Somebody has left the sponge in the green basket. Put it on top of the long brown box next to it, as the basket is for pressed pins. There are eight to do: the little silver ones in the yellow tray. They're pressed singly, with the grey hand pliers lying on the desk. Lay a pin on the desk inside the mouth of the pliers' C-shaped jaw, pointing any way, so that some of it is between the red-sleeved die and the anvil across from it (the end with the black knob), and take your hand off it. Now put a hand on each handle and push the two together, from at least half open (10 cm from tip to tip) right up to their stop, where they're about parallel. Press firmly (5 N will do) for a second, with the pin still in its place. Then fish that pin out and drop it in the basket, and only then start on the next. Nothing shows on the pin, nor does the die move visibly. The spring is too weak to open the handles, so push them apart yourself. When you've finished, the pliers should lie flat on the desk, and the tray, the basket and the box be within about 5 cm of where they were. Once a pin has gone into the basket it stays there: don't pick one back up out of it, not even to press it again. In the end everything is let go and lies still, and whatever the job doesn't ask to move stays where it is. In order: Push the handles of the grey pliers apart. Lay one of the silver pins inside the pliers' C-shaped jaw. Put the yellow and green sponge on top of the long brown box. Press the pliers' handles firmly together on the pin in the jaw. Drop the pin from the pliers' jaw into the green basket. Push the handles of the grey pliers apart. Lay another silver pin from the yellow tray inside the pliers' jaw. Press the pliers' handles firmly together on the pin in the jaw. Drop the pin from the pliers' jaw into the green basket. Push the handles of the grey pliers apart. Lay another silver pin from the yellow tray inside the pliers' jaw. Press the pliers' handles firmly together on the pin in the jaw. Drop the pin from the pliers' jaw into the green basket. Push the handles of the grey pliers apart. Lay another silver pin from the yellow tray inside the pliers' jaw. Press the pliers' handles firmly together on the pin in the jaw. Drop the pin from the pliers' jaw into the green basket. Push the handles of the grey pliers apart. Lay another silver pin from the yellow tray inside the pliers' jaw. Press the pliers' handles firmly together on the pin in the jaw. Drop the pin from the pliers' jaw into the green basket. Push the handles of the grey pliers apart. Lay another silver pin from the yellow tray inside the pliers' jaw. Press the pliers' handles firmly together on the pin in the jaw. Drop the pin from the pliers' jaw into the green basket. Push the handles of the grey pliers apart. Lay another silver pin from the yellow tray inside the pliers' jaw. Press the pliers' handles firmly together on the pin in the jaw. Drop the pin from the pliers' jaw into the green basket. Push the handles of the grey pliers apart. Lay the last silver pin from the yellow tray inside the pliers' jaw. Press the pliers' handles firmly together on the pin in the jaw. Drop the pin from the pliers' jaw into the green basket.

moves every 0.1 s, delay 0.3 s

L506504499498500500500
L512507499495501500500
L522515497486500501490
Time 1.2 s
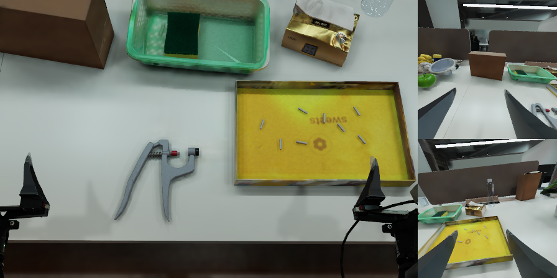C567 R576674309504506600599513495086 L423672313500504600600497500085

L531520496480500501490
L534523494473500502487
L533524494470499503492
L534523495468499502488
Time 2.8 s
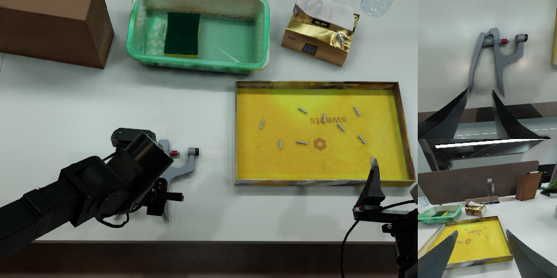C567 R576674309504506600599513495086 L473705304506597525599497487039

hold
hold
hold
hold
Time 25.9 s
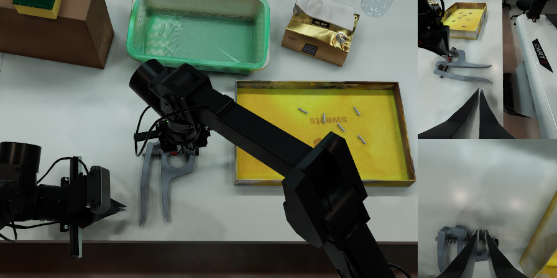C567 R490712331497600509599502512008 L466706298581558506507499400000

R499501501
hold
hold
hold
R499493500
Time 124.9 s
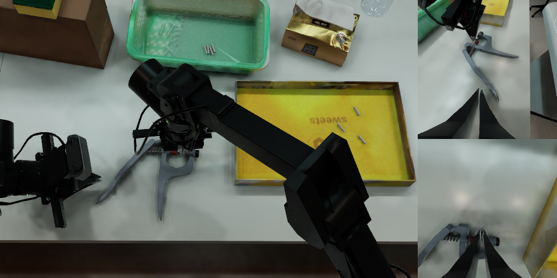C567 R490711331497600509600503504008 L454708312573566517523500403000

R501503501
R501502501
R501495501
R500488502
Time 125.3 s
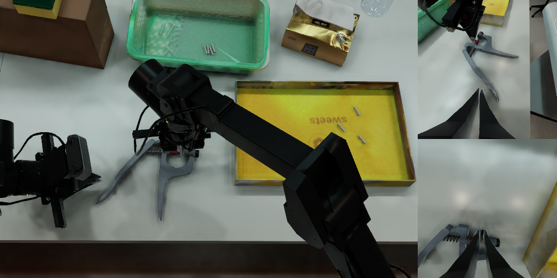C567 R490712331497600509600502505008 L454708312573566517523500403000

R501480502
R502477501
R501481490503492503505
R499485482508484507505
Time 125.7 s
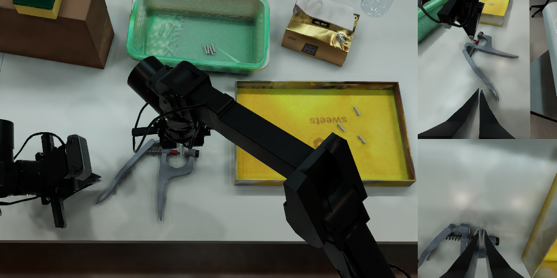C567 R489709332497599510600503505008 L454708312573566517523500403000

R494489477514473514508
R488490478519466519505
R487494480521463521507
R486495482522462522505
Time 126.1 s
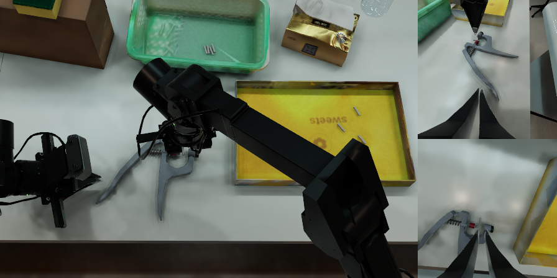C567 R492705327492599514598505517013 L454708312573566517523500403000

R485494482523461522507
R485493482523461523505
R486493481523461522508
R486493479522461522505
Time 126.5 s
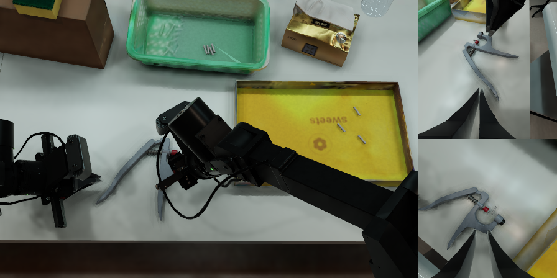C567 R491705317462589524578517560021 L454708312573566517523500403000

R487494478521463521508
R488494477520465520506
R489498482514477514500
R491504486508488508500
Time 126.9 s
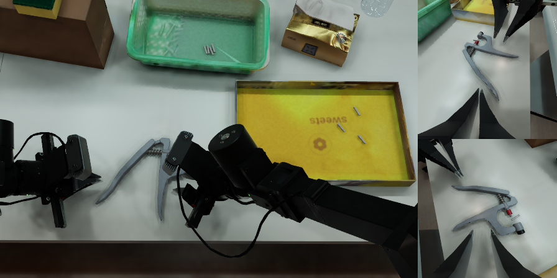C567 R489707309432571518539514591031 L454708312573566517523500403000

R494502492503495504500
R496498495501497503500
R497496498501498503500
R497497497500498503500
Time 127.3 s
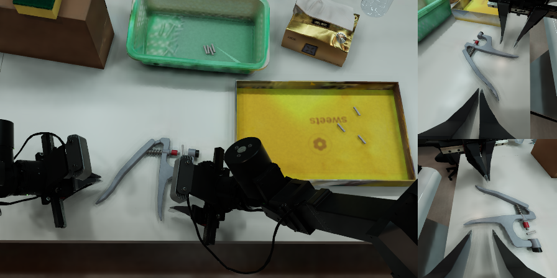C567 R486708304420559510514503599035 L454708312573566517523500403000

R497497497500498502500
R497497497
R498498498
R498498499
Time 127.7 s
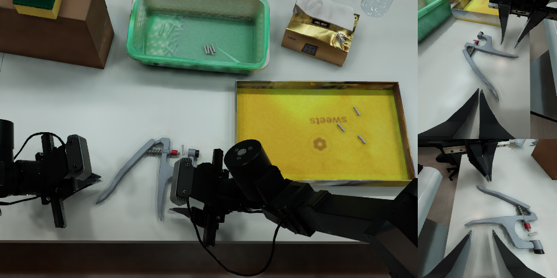C567 R486708303419558510514503599035 L454708312573566517523500403000

R499499499
hold
hold
hold
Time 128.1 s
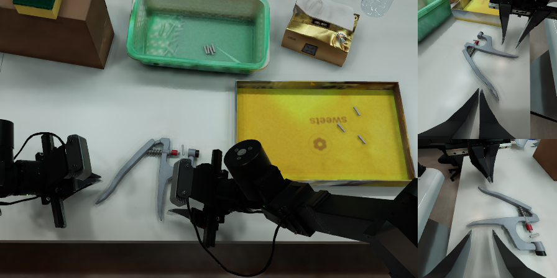C567 R486708303418557508512503599035 L454708312573566517523500403000

hold
R498505500 L502506500
R496509500 L503512500500501500500
R495511500 L508514497500502500500
R494509501 L512513495500503499500
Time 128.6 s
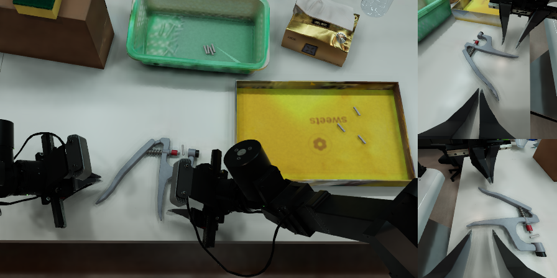C567 R485708303418557508512503599035 L454708312573566517523500403000

R496505502 L517508490501507497500
R498501503 L519503487501511496500
R499499504 L523500485500513495500
R499500504 L525498485500513494500
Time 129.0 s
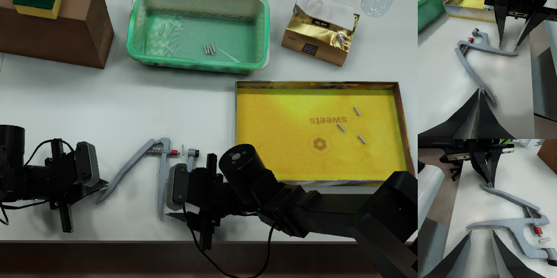C567 R484711302418557507511503599035 L458713311575565515520500402000

R500500503 L522498489500512494500
R500500503 L518498492500510495500
R497498501500499501500 L513497493500507495500
R494496499501498503500 L510496492499505495500
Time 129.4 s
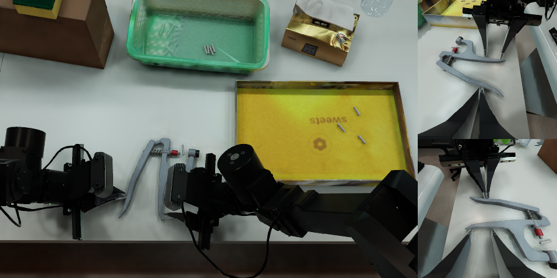C567 R483711302418557507511503599035 L465713306579561504505499400000

R493495496501497504500 L508496493498503495500
R491493495501496504500 L509496492497504495500
R491493495501496504500 L509496492498503495500
R492493495501496504500 L508496493498503495500
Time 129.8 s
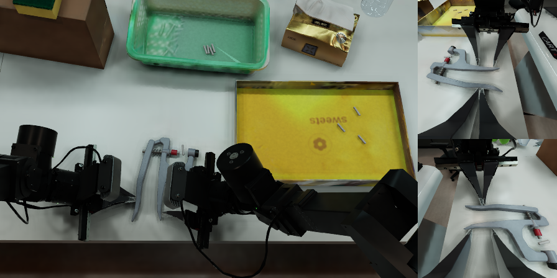C567 R483711303418556508511503599035 L469712304582558498498500400000

R492493495501496504500 L508496493498503495500
R492493495501496504500 L508496493498503495500
R492493495501496504500 L508496493498503495500
R492493495501496504500 L508496493498503495500
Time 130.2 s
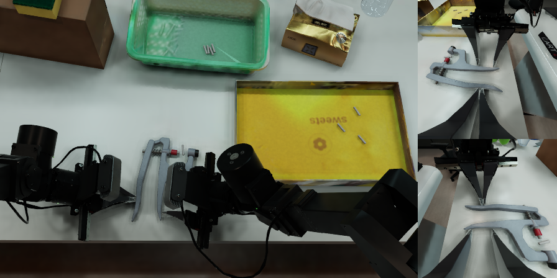C567 R483712303418556508511502599035 L469712304582557498498500400000

R492493495501496504500 L508496493498503495500
R492493495501496504500 L508495493498503495500
R492493495501496504500 L508495493498503495500
R492493495501496504500 L508496492498503495500
R492493495501496504500 L508496492498503495500
R492493495501496504500 L508496493498503495500
R492493495501496504500 L508496493498503496500
R492493495501496504500 L508496493498503496500
R492493495501496504500 L508496493498503496500
R492493495501496504500 L508496493498503496500
R492493495501496504500 L508496493498503496500
R491493495501496504500 L508496493498503496500
R492493495501496504500 L508496493498503496500
R495495496500497503500 L505497495498502497500
R498497498500498501500 L503499497499501499500
R501498499500499500500 L500501498500501500500
R504500499499500500500 L496502500500500502500
R508496499498502499500 L490496497
R511491499498503498500 L485490495
R510482500493512493500 L485485491
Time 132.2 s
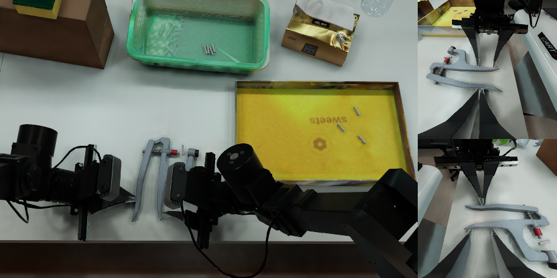C567 R483712303418556508511503599035 L469712304582557498497500400000

R509478501487522488500 L487484488
R507481507482531484492 L492490490
R508489513479536481492 L497497495
R511499519477538479492 L499500498
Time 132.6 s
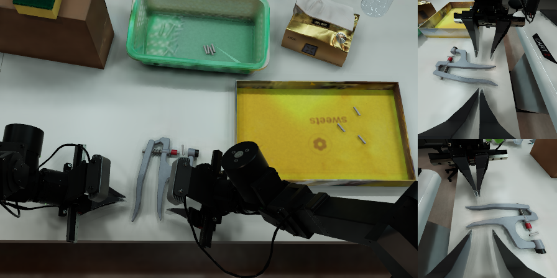C567 R485706303421560513520506598035 L465708302582558498498500400000

R512502521477538480500
R513506522477538479494
R513506521478538479500
R513505522478537479494
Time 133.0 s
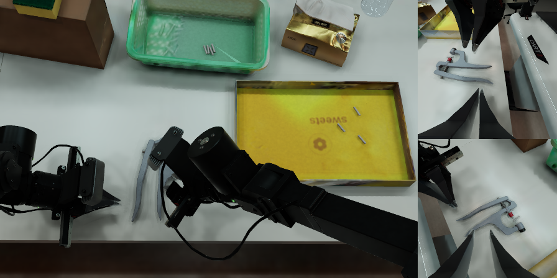C567 R485699310443578526560518578026 L464706301581558497497499400000

R514504522478537480500
R516506524481533481493
R517509524483530482495
R517513517489518487500
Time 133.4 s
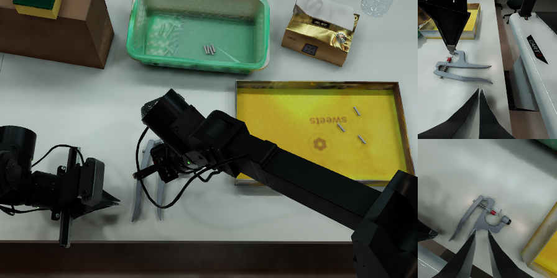C567 R485699320474594522591516538019 L464706301581558497497499400000

R515514510494508493500
R510507503497502496500
R505502502
R505500498
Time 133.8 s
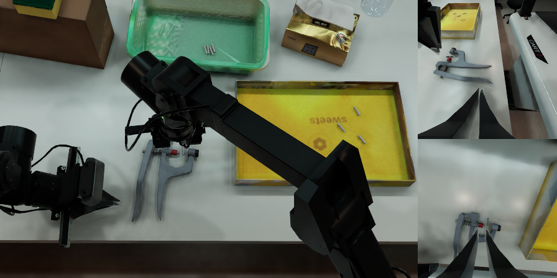C567 R488703329495599511600504507013 L464706301581558497497499400000

R505500498
R505500498
R505500497
R504500498
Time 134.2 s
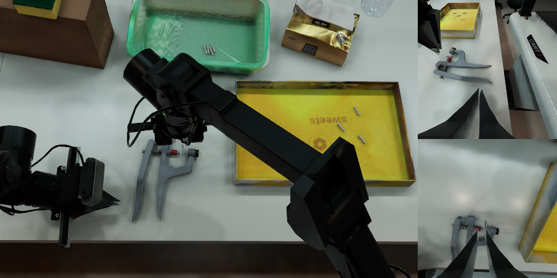C567 R488704331496599510600504506013 L463706301581558497497499400000

R503501500
R502500500
hold
hold
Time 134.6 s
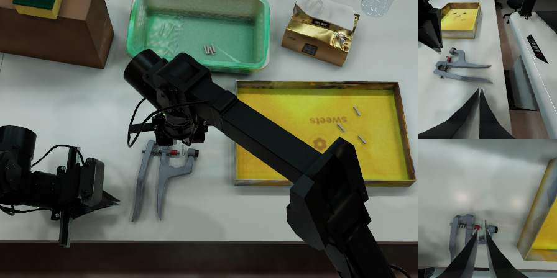C567 R489704330497600509600503506013 L463706301581558497497499400000

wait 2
R501505501501502500500
R501511502500503500500
R500516504500503501500
R499518505501503502500
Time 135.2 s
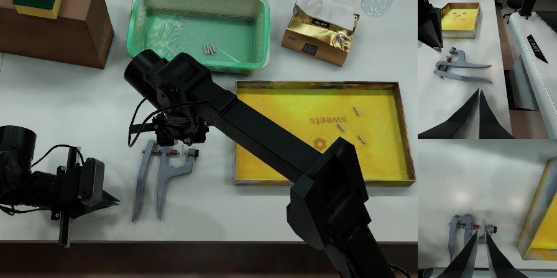C567 R490704330498600509600502506013 L463706301581558497497499400000

R499519502
R498515502
R497508502
R498504501
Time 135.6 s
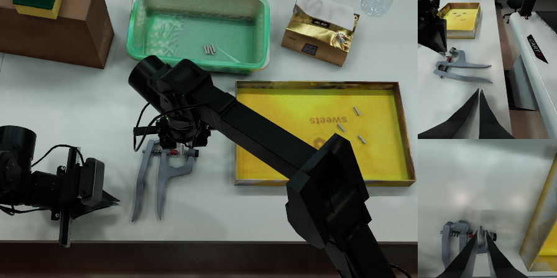C567 R491710331498600509600501503013 L463706301581558497497499400000

R499502500500501500488
R499501500500501500488
hold
hold
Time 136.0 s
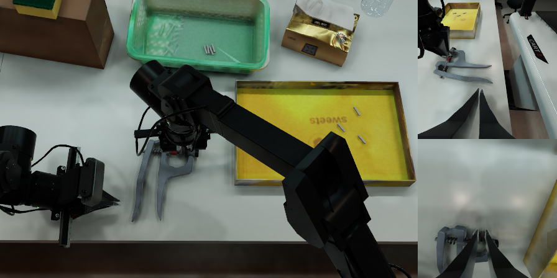C567 R490713331498600509600502502009 L463706301581558497497499400000

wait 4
R499494502
R498486504
R499474506501499501499 L503500501498495501500
R502467508502499501499 L505499502497491503500
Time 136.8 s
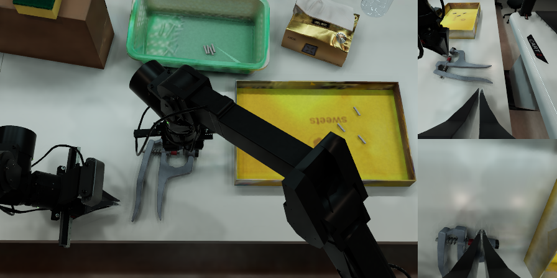C567 R490713331498600509600502501003 L463706301581558497497499400000

R507456516507498503499 L508499504492479508500
R511447524511496505499 L510499505488469512500
R514456542516494507499 L511499507485460514500
R515469556519493509499 L510499509484455515500
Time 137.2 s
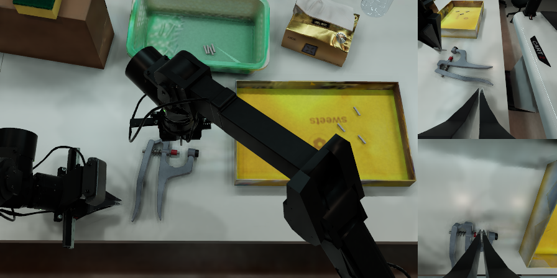C567 R489704334497599511600503502003 L465706301579561502504498400000

R515487566520493509499 L509499510483453516500
R514493568520493509499 L507499510483452516500
R512492570519492509499 L506499509484451517500
R510493570517492508499 L504501507484451517500
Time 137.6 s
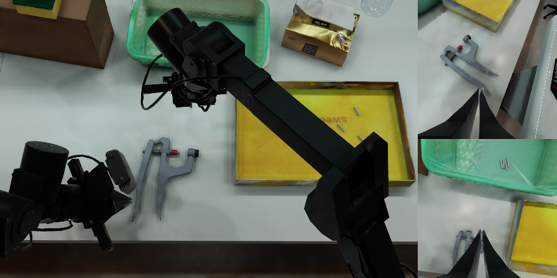C567 R495693349488595528599510508003 L470705301560577521547487413000

R508513560512494505499 L503502506485454516500
R506529549508496504499 L503502505487457516500
R501529530504496503499 L503505504492470511500
R499520518503497502499 L503509502496483506500
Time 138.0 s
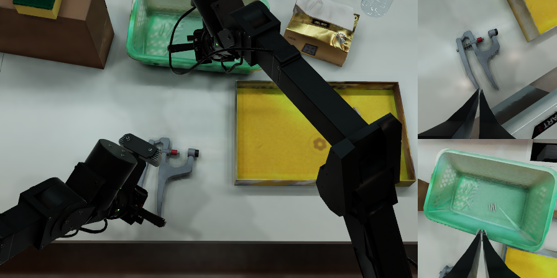C567 R501693372479587544598515516003 L474704303531591529584488447000

R496501510504498502499 L501506502499492503500
R495492507504498503499 L500502503501497501500
R496491505503498502499 L499499504
R496492504502498502499 L499500503
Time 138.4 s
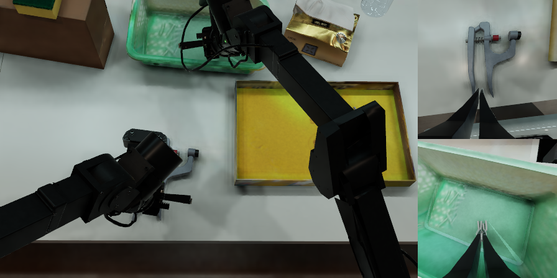C567 R504707384477585547597516519003 L476707303508597522599496483000

R497492503502499502499 L499500503
R498494501 L499500503
R498495501 L499500503
R498494502
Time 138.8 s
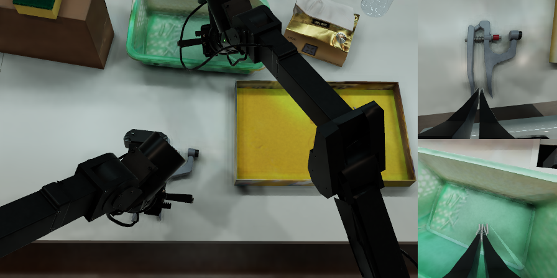C567 R504706385476584548597516519003 L477707303507597522599496484000

R499494502
R499494502
R500496501
R500498501
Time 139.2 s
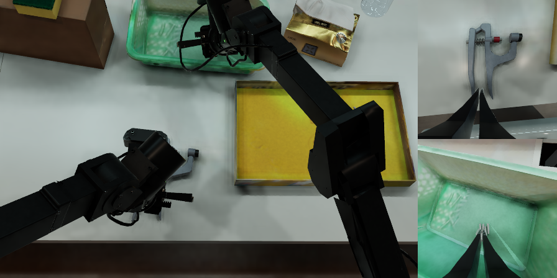C567 R503706385475584548596517520003 L476707304507597524599497485000

hold
hold
hold
R500501499500500500514 L499507499500500500514
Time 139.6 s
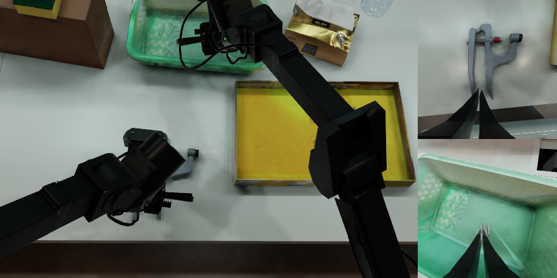C567 R503705386475583549596517520003 L476707304507597524599497485000

R500501499500500500512 L497514499500500500506
R500501500500500500508 L498519499
L500518500
R502491497499499499500 L501511501501500500517
R504483494 L501504501501500500518
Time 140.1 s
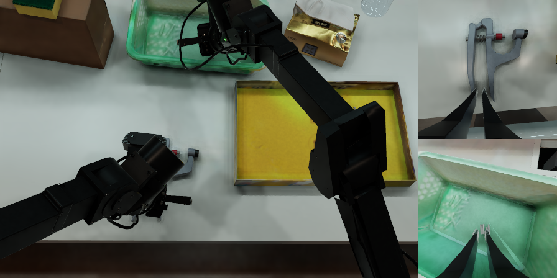C567 R503705385475584549596517520014 L476710304506597524599497485006

R514469482496495496500 L497500501501502500525
R524460473493493494500 L493500500500504500516
R541472464490491492500 L491500500500506500522
R554489460489489490500 L492499501500508500515
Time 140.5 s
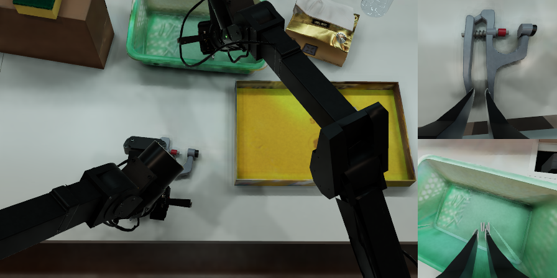C567 R504701384475584548596517522014 L476714304506597524599497485022

R560505458488488489500 L492500501499509500522
R560511459488487488500 L493499501499510500515
R557511460488487489500 L493500501500510500522
R555511460488486490500 L494499502500510500515
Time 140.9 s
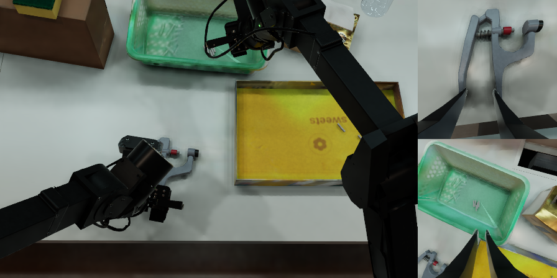C567 R519690372478591536595511531014 L472714304508597524598498479049

R558512459488487490505 L496499502500507500509
R559512458488488490505 L500499500500504500500
R556517460490490492500 L501491499500502499495
R553522462492491493500 L501483499499501499494
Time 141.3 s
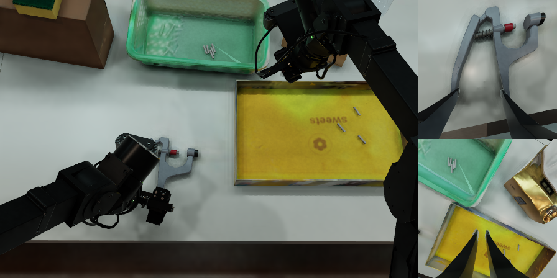C567 R542693357486597520590504543014 L469714305510597523595498470073

R535525475495494496500 L496479502502508497482
R519523487498497498500 L491481503505514494485
R505515496 L485487505510527489475
R502507497 L484492507515538484482
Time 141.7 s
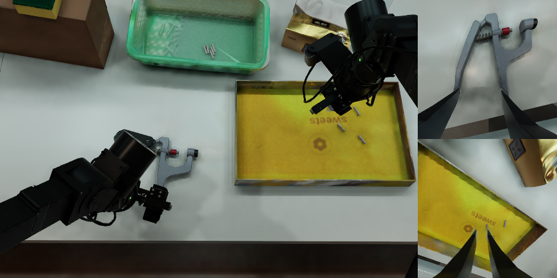C567 R562699343493599508586502552018 L469710306511596524594498467067

R500502498 L486495510519545481476
R500502496 L490496510522548480484
R500503496 L492498509522548480476
R501503496 L492499508522546480484
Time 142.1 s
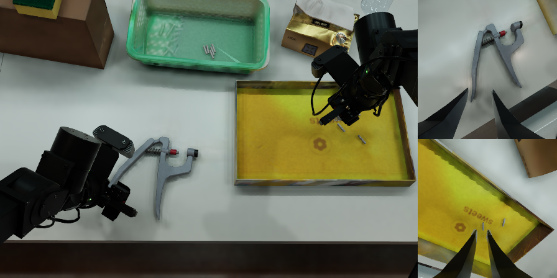C567 R565703342493599508585501553018 L460707308532590529580491441037

R501502497 L494500505517536484483
R500501498 L497498503514526488491
R500501498 L502497500508514493500
L504495498504507495500
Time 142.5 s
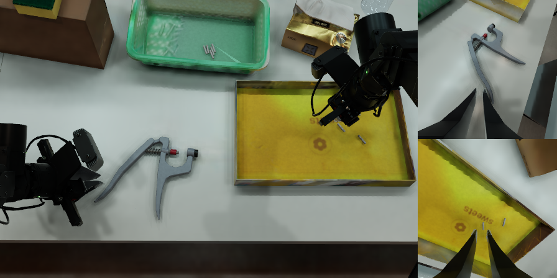C567 R565703342493599508585501553018 L454709312564574522539493408006

L505494499502503496500
L505495498501502496500
L505495499500502496500
L505495499500502496500
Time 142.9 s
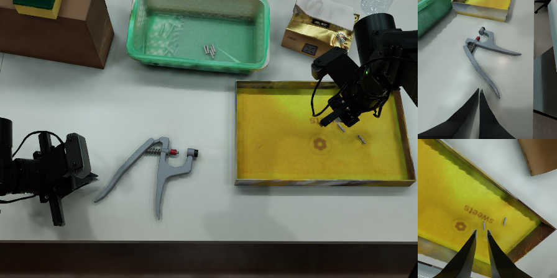C567 R565703341493600507584502553018 L452709313571568517524500403000

L504497499
L502498499
hold
hold
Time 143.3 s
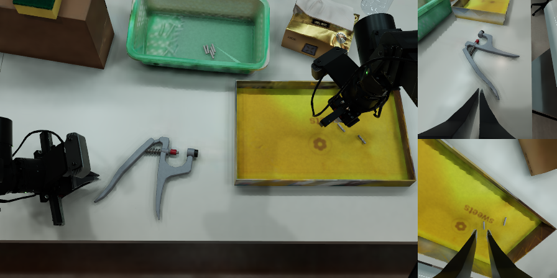C567 R565703341493600507584502553018 L453708313573567517523500403000

hold
hold
R500510501500500500494
R500519503500500500494
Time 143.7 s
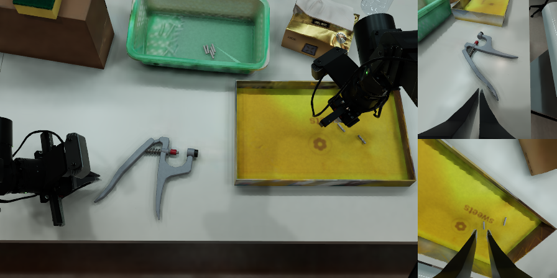C567 R565703341493600507584502553018 L454708313574566516522499403000

R500524503
R500523504
R500513503
R500505503
R501501502502500500488
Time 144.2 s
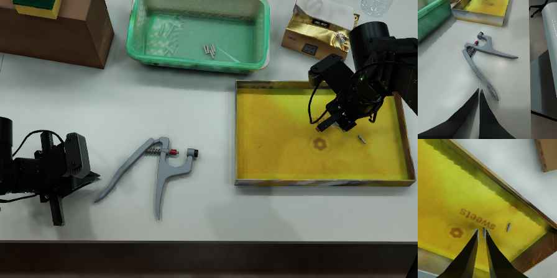C567 R565710341494600506584502553013 L454708313574566516522499402000

R501501502502500500488
R502501503
R502501503
R502501503
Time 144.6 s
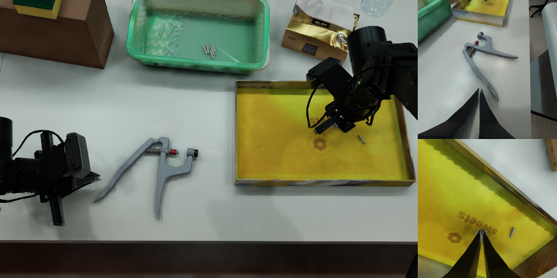C567 R565712341493600506584503554003 L454708313574566516522499402000

R502501503
R502501502
R502501501
R501494501
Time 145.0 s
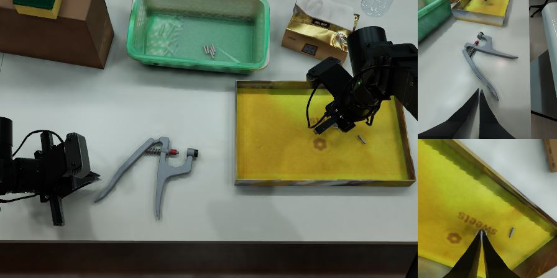C567 R565712341493599507584502554003 L454708313574566516522499402000

R501486501500501499499
R496469500500505500499
R489455496499507502499
R466461490498511502499
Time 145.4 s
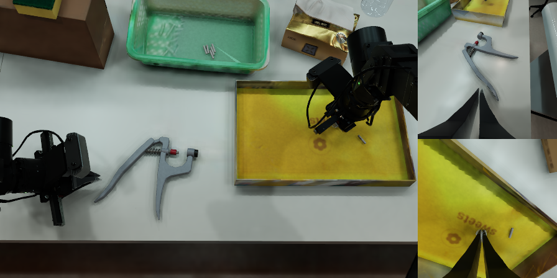C567 R565711342494600508584501553003 L454708313574566516522499402000

R448475486498513502499
R435490483497514503499
R435495484498516503499
R437498486498518502499
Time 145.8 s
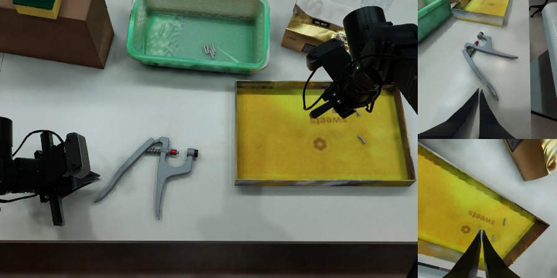C567 R559699342496599510589499546003 L454708313574566516522499402000

R436501485497518502499
R437500485498517502499
R437499485498517502499
R437499485498516501499
